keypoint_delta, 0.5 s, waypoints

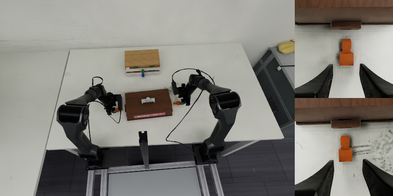R 201 914 497, -20 98 -1, -10 -1 99, 44. L -220 921 445, 20 98 2, 11 0 -99, 41. Camera 954, -1 87 49, 100 1 0

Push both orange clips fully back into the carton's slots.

R497521499497499501498500492 L506515500502499506503499497
